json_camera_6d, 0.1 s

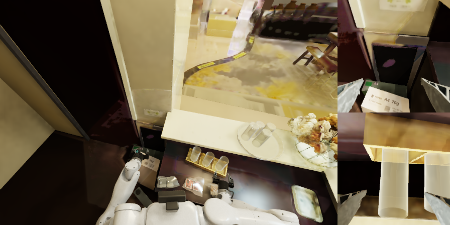R 398 451 1072, 23 -50 83, -97 -20 15, 82. L -209 299 1133, 7 -27 96, 100 7 -5, 83. Camera 1228, 2 -65 -76
{"right": {"position": [0.398, 0.451, 1.072], "rotation": [-0.093, 0.842, 0.532, -0.969, -0.198, 0.145], "gripper": 0.082}, "left": {"position": [-0.209, 0.299, 1.133], "rotation": [0.057, -0.959, -0.277, 0.996, 0.074, -0.051], "gripper": 0.083}}

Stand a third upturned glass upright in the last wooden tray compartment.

{"right": {"position": [0.398, 0.455, 1.063], "rotation": [-0.096, 0.842, 0.530, -0.968, -0.203, 0.147], "gripper": 0.082}, "left": {"position": [-0.209, 0.299, 1.133], "rotation": [0.057, -0.959, -0.277, 0.996, 0.074, -0.051], "gripper": 0.083}}
